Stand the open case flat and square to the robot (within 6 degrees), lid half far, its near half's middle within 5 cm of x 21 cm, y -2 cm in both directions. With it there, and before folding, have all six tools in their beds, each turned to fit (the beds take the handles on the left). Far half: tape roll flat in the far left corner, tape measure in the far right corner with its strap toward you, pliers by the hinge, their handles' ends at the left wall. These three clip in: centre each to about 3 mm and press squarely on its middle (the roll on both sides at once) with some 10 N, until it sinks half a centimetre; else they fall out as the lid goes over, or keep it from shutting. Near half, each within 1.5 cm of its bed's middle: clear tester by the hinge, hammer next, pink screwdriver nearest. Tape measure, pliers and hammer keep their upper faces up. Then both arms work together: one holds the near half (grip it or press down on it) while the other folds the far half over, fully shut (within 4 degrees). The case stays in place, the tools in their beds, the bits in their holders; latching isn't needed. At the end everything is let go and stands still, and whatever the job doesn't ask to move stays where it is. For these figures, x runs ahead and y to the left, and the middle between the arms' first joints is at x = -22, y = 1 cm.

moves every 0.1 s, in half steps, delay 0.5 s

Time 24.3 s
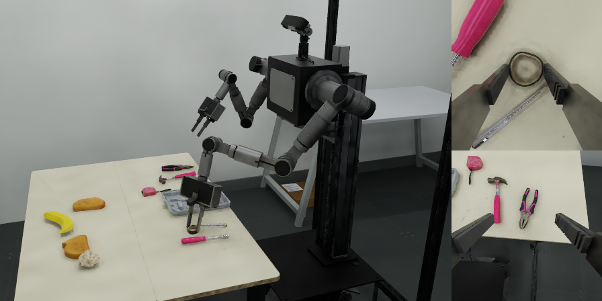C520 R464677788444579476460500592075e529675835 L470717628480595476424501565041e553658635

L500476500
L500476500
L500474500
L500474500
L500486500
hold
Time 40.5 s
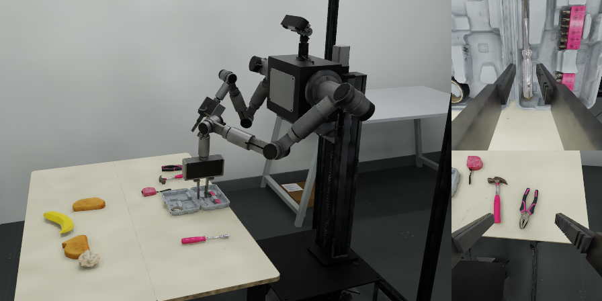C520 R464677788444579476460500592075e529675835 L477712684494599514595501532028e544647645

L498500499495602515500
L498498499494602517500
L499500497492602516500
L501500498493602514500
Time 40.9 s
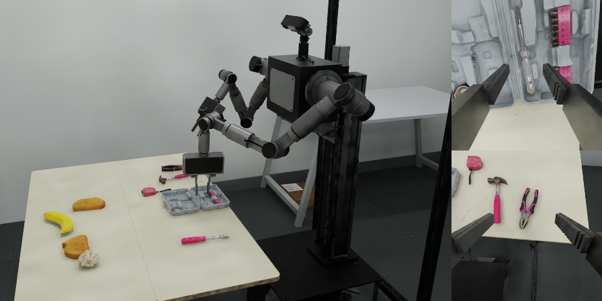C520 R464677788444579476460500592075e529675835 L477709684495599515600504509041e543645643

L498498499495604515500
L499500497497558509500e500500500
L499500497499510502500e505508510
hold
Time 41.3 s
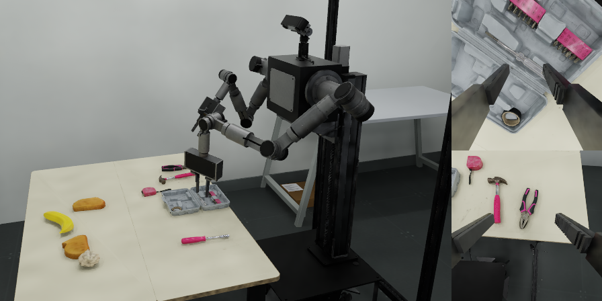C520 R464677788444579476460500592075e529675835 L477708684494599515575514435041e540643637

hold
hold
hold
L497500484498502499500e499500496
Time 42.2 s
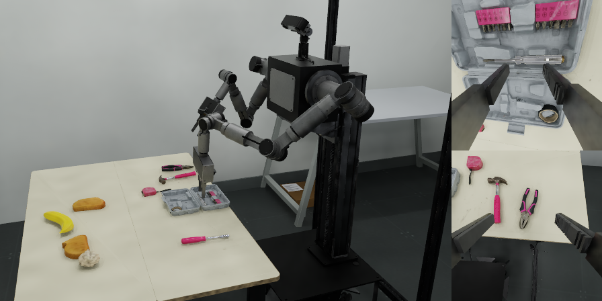C520 R464677788444579476460500592075e529675835 L477708683495599515529516406041e540641634

L515504299489502494500e520506437
L524500320489502494500e520504444
L528498361493500495500e516502457
L521498418497500497500e511502474
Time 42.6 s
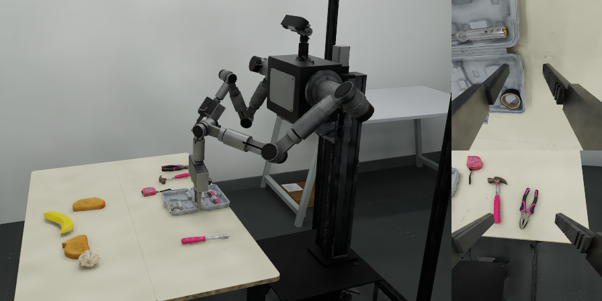C520 R464677788444579476460500592075e529675835 L473710652496600508525509404041e542643625

L508500467e503498491
L502500494
hold
hold
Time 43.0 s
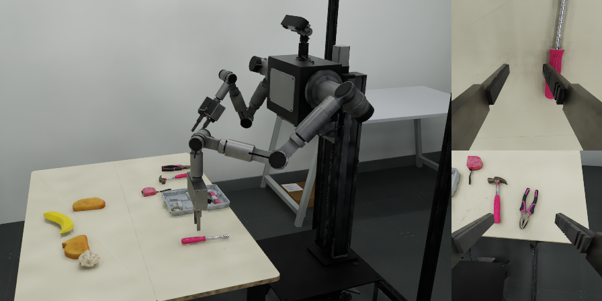C520 R464677788444579476460500592075e529675835 L477711614500600501524501403041e545644615

hold
hold
L498516499e499500502
L496546499e500504506
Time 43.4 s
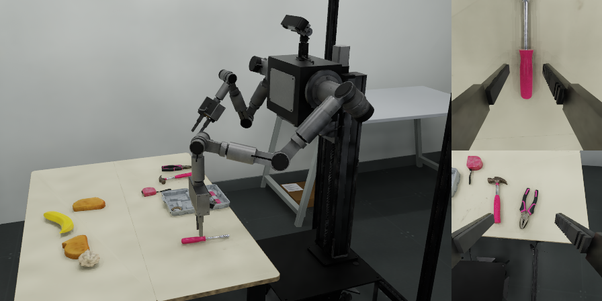C520 R464677788444579476460500592075e529675835 L478710610500600500524500403041e546645612

L496552499e502506507
L500528500e501502504
L500506500
hold
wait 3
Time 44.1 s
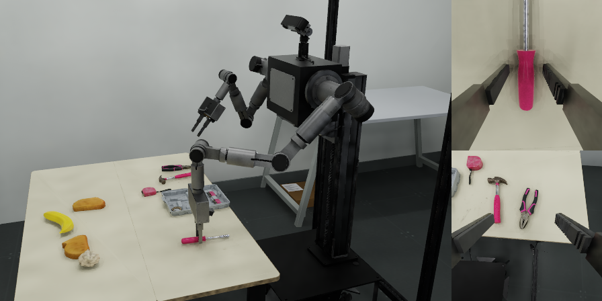C520 R464677788444579476460500592075e529675835 L478718610501600500524500403041e547645613

L500500500500500500466
L500500500500500500466
L500500500500500500476
L500500500500500500489
L500500500500500500490
L500500500500500500490
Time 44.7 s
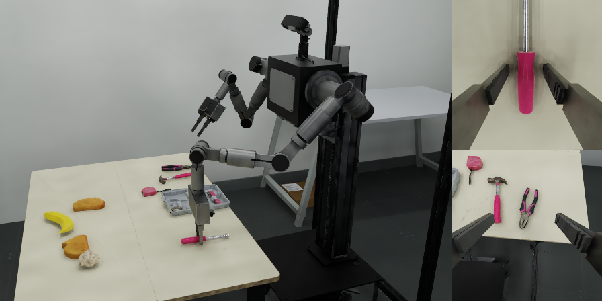C520 R464677788444579476460500592075e529675835 L478718610501600500524500403036e547646613

L500488500
L500476500
L500478500
L500478500e498484476
L500474500e498480470
L501472498
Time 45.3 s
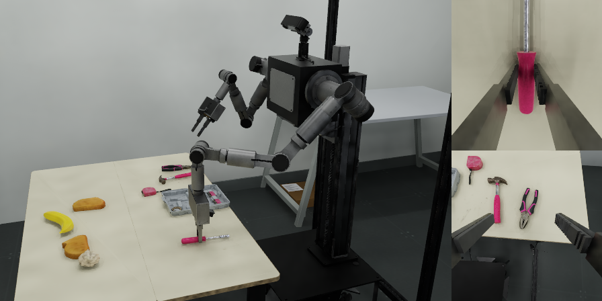C520 R464677788444579476460500592075e529675835 L478718610501600500524500403018e547645613

L501480498
L500480500
L500478500e496482482
L498486499500454500490e496490492
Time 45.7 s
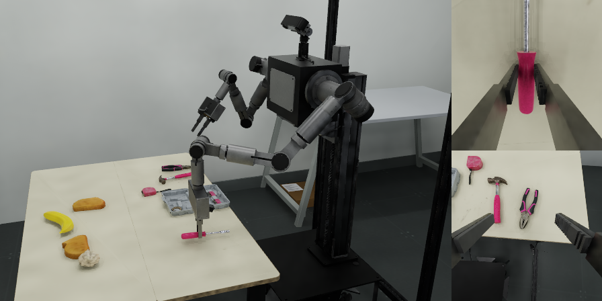C520 R464677788444579476460500592075e529675835 L478712611500600500523500403018e546643610

L499494497500408500490
L500500500500396500490
L501502503500396500490
L501500503500396500490
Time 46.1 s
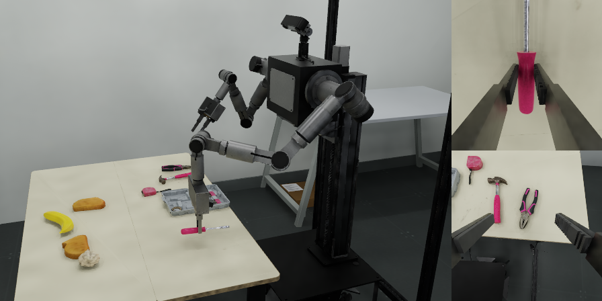C520 R464677788444579476460500592075e529675835 L478708611501600500523500403018e546642609

L502500501501398498490
L500500500501396498490
L499500502500396500490
L499500502500442500490
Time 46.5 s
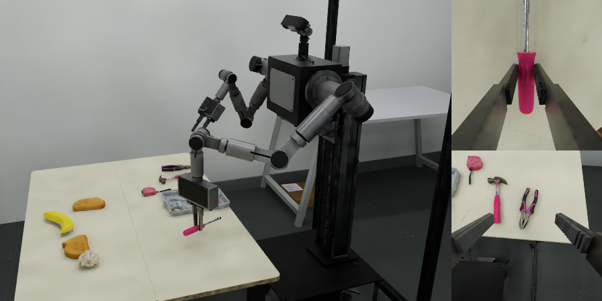C520 R464677788444579476460500592075e529675835 L477706610500600500577500437018e545642610

L501500503500488500490
hold
hold
hold
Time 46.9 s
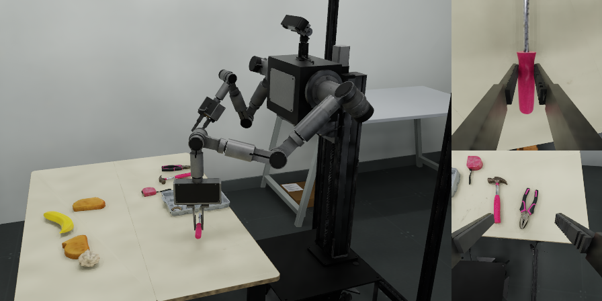C520 R464677788444579476460500592075e529675835 L477707610500600500599500511018e544644616

hold
L502502513e500502506
L503506550499498497490e498508523
L509510599498498495490e499512544
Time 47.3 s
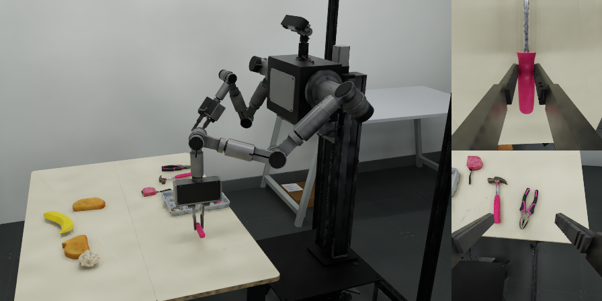C520 R464677788444579476460500592075e529675835 L477707610500600500596500527018e544644619

L515508641498500495490e500518566
L525502673499500496490e503520580
L535494693499498497490e506518589
L544482698500496500490e511514593
L550470692503498503490e514508592
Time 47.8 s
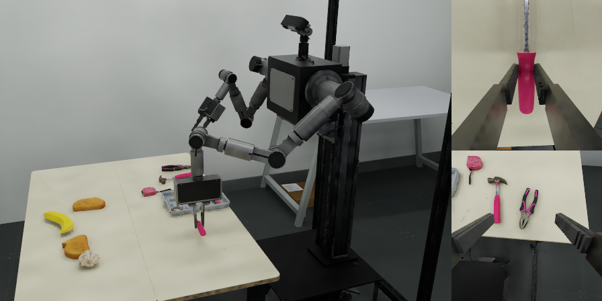C520 R464677788444579476460500592075e529675835 L478707621502600499596499528018e544646624

L552464674502498505490e515504584
L549462647504496506490e514498573
L538466607505496504490e510496555
L525478562e506496532
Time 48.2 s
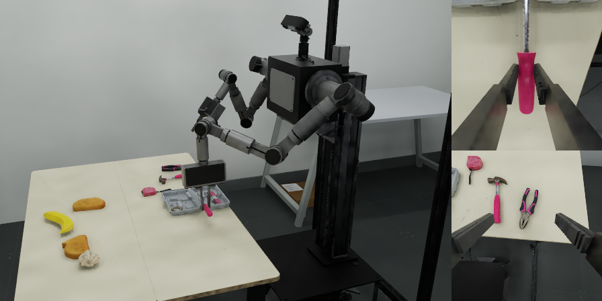C520 R464677788444579476460500592075e529675835 L484707654504600498595497530018e545648638

L510490525e502498513
L502498505
hold
hold
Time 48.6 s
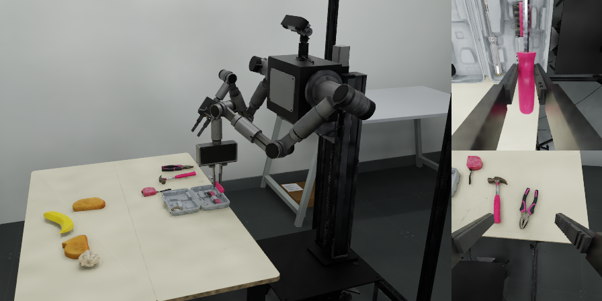C520 R464677788444579476460500592075e529675835 L493699688500600500595500533018e547649654

hold
L498532499e508514494
L498594499e524536485
L503608497e528540482
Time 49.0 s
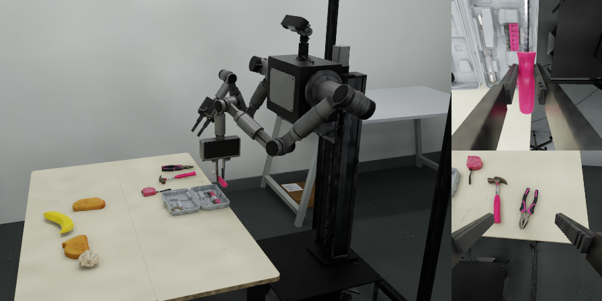C520 R464677788444579476460500592075e529675835 L495697693500600501594500533018e548649658

L505558498e517524489
L501514498
hold
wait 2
L498498499501500503490
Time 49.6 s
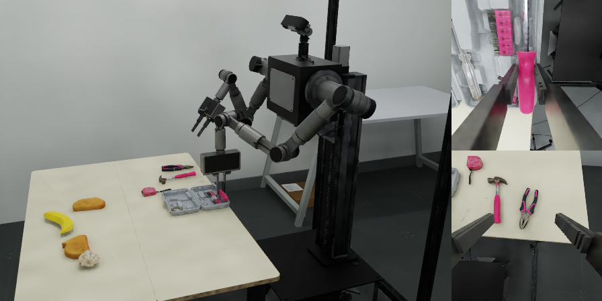C520 R464677788444579476460500592075e529675835 L496713693501600501594499534018e552654656

L494498500
L496498501
L498498499498500499509
hold
L498500499499500502514
L498500499501500503509
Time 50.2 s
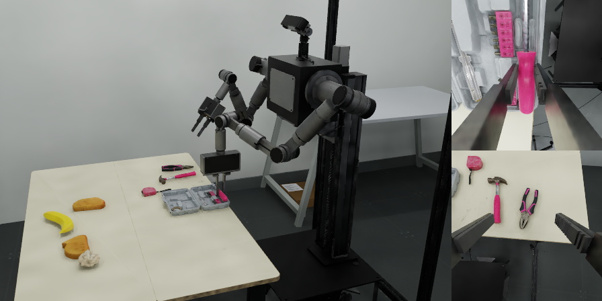C520 R464677788444579476460500592075e529675835 L496713693499600501594500534018e552654656

L500488500
L501476498
L500482500
L499494502
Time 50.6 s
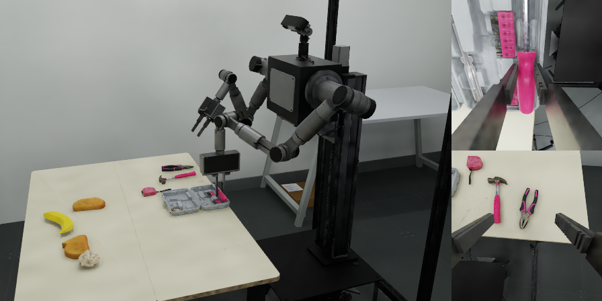C520 R464677788444579476460500592075e529675835 L495713693499600501594500534022e551653656

hold
hold
hold
L502500501503502499500e501502498
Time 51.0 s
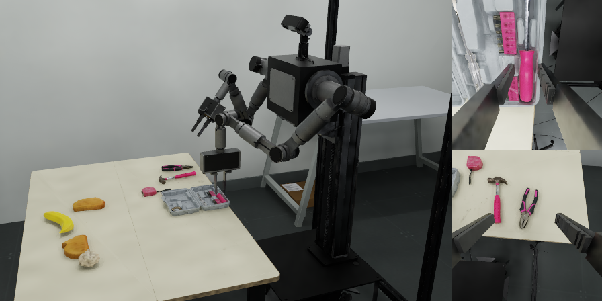C520 R464677788444579476460500592075e529675835 L495711693499600501594501533028e551653656

L510502508515504495500e508510494
L519504513531504492500e520524490
L522502510542506490500e531534484
L520498503551506495500e538540482
L513492488554502502500e550546480
L506492466552496508500e554546481
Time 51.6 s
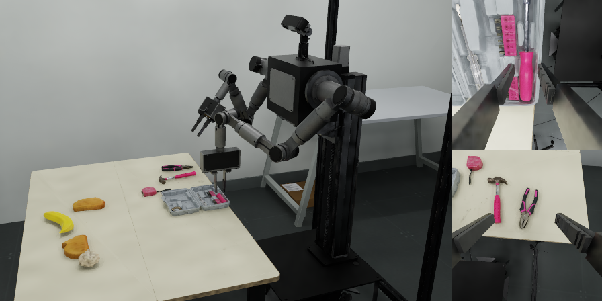C520 R464677788444579476460500592075e529675835 L495710694499600503595500533028e552654656

L501490443548492515500e557542482
L501490426539488522500e559540485
L502492418527486525500e555534488
L506496419519488524500e546526489
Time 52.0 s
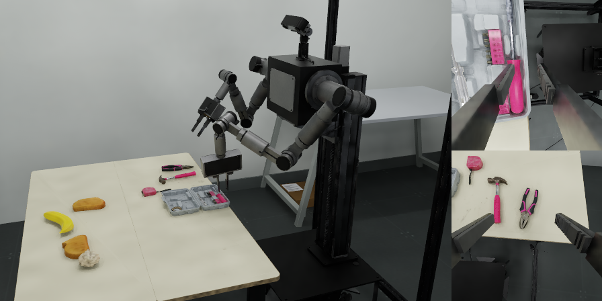C520 R464677788444579476460500592075e529675835 L499709694504592540596485525028e560662652

L507498432510490519500e537518492
L505500457505492510500e521510495
L502500484e509504499
hold
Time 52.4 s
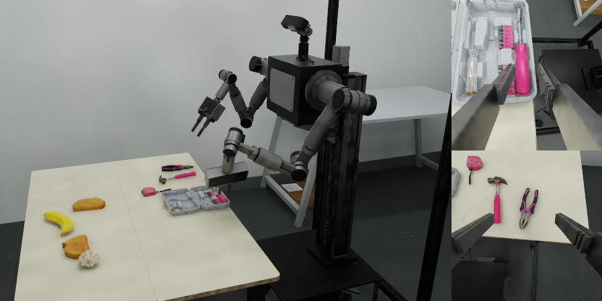C520 R464677788444579476460500592075e529675835 L499706680487576564596493528028e571670649

hold
hold
hold
R495500496e499500497
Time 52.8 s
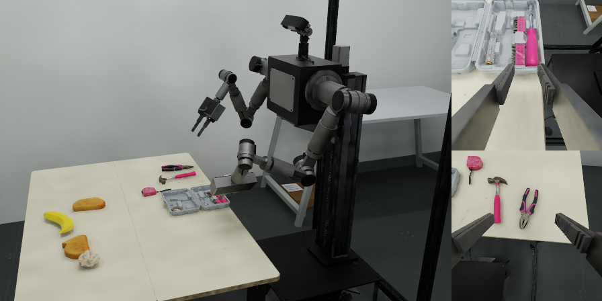C520 R464677788444579476460500592075e529675835 L500706671478571567594499533028e576673648

R485502488496502499500e495502490
R468506476491504497500e492504480
R454512462487504495500e485506469
R441516451485506495500e481506459
R432522440484506492500e474504448
R426528429484506490500e468502440
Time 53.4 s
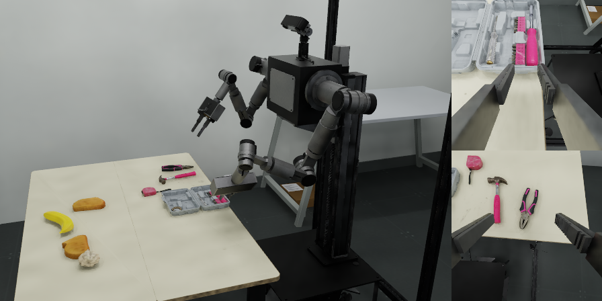C520 R463677787444579475461501592075e528675833 L500706671477571567594499533028e576673648

R423534417486506491500e464498434
R424538409490506492500e463494431
R428542400493504491500e462490427
R432546393496500492500e461484424
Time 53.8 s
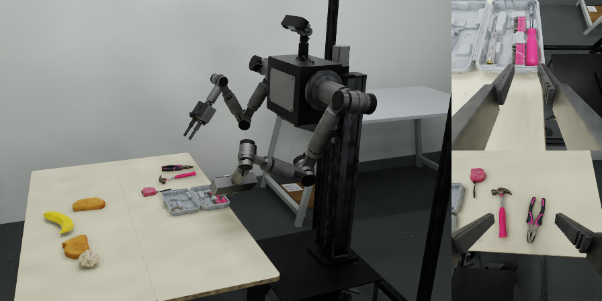C520 R451681777447579469465513593075e524675825 L500706671477571567594499533028e576673648

R440548387502498494500e464480423
R449548388507496498500e467476425
R459544390508494501500e471474428
R467540397512492502500e473472433
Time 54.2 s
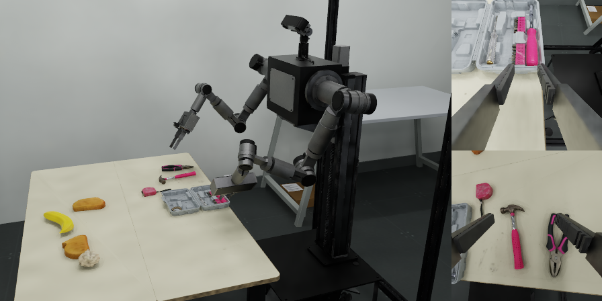C520 R435689759451580465470522593075e517674811 L500706671477571567594499533028e576673648

R472534405513492505500e474468436
R475528415514492507500e480470442
R482524426514490509500e484472450
R486518440512490508500e488474457
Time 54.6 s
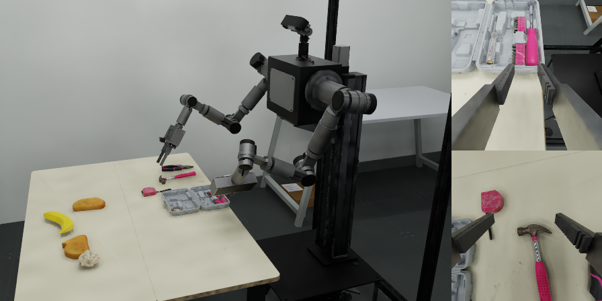C520 R424700736454582467469520593075e510670796 L500706671477571567594499533028e576673648

R489514454511492506500e489478464
R493508466509494505500e492482474
R497504480505498504500e497490486
R498500493e499496496
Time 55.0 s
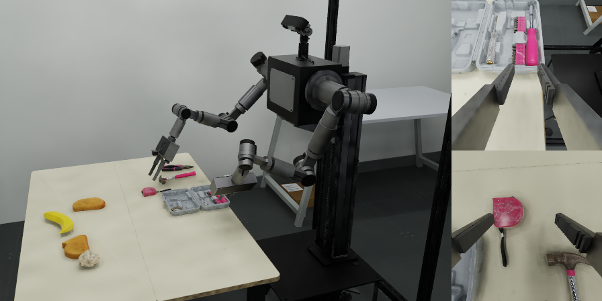C520 R419707720452583472463510592075e506665785 L500706671477571567594499533028e576673648

hold
hold
hold
hold
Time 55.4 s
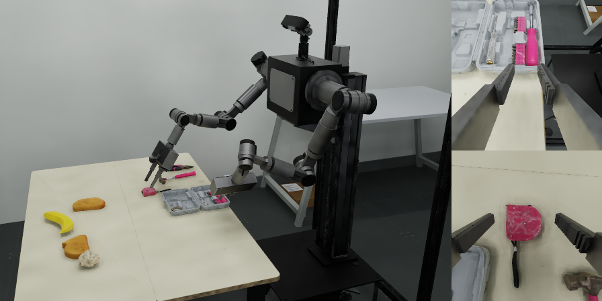C520 R417709711450583476458501591075e504661779 L500706671477571567594499533028e576673648

R500516500e503504503
R499544502500498500500e507508505
R499548502e506508506
R502526501e503504503
R500506500
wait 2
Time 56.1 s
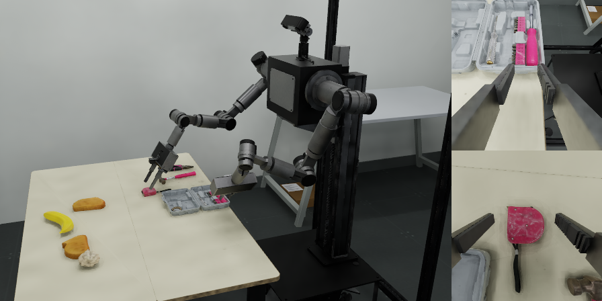C520 R417713710449583476458501591075e504661778 L500706671477571567594499533028e576673648

hold
R500500500500500500467
R500500500500500500467
R500498500500500500477
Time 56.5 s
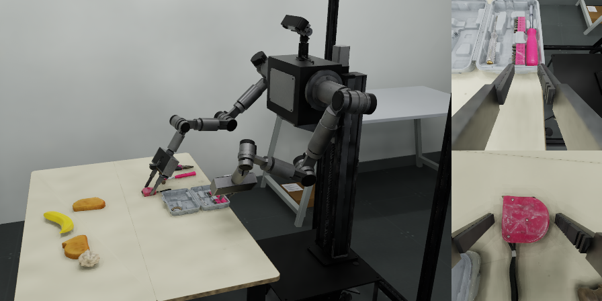C520 R417717710450583476457501590075e505661779 L500706671477571567594499533028e576673648

R500500500500500500487
R500502500500500500487
R500500500500500500487
R500486500
R500476500
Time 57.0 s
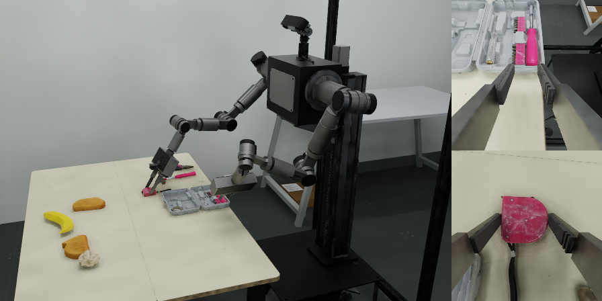C520 R417717710450583476457501590056e505661779 L500706671477571567594499533028e576673648

R498472499
R500476500
R500474500
R500474500
R498474499
R500486500
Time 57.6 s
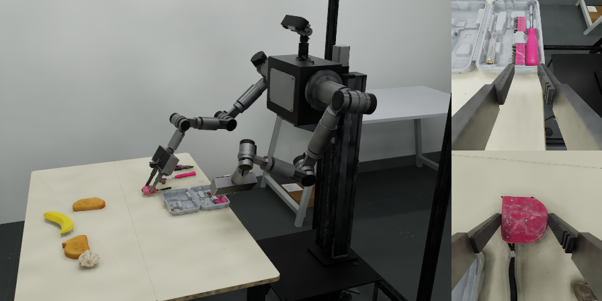C520 R417714710450583476457501590056e505661779 L500706671477571567594499533028e576673648

hold
hold
hold
hold
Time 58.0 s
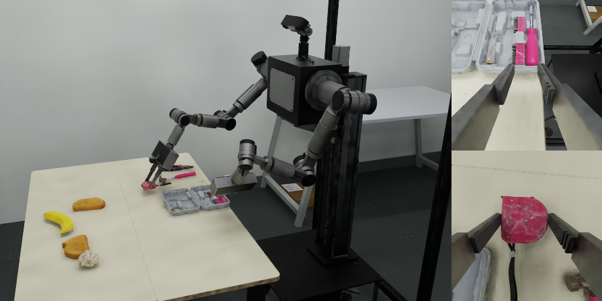C520 R417709711450583476458501591056e504660779 L500706671477571567594499533028e576673648

R516502491e509502493
R556506469503506499490e530508475
R595504447503512499490e553512458
R616494437500514500490e569512450
R609486445497516501490e567508454
R572486464497512501490e545504469
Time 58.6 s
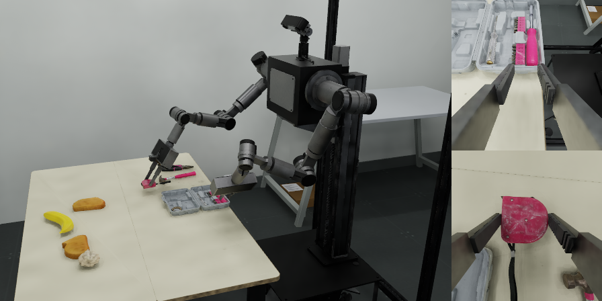C520 R418707710449583476458500591056e506660777 L500706671477571567594499533028e576673648

R529494485e517500487
R505498498
hold
hold
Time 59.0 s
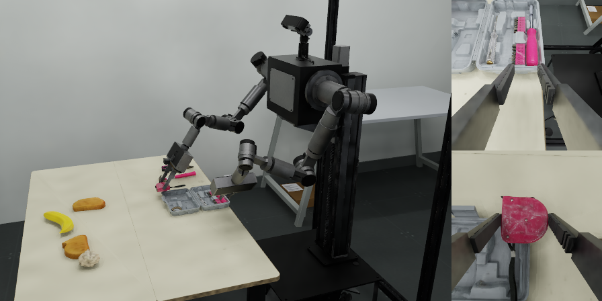C520 R436707701448583481467500594056e514662771 L500706671477571567594499533028e576673648

hold
R499514502e501504503
R499536504e505510510
R498542506e507510511
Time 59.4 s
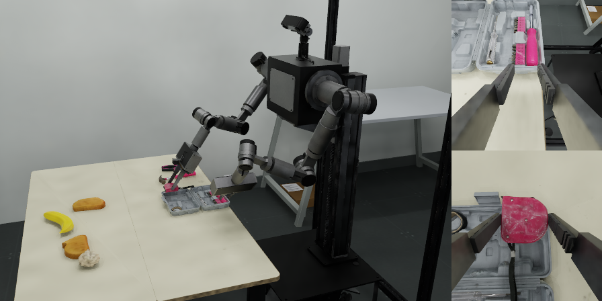C520 R443705697447583482469501595056e519663768 L500706671477571567594499533028e576673648

R499522504e504506506
R499504502
hold
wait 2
R500504500
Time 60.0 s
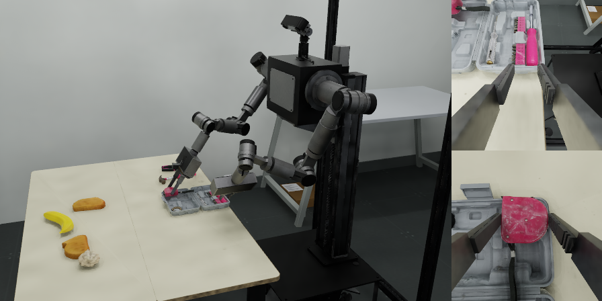C520 R443711698447583482470501595056e520664769 L500706671477571567594499533028e576673648

R500508500
R501508498
R500508500
R500506500
R500502500500498500507
hold
R502500501500500500514
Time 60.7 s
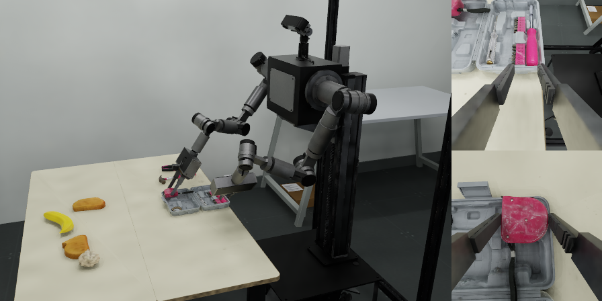C520 R442712698447583482470501595056e520664769 L500706671477571567594499533028e576673648

R502500501500500500506
R500488500
R500476500
R500482500
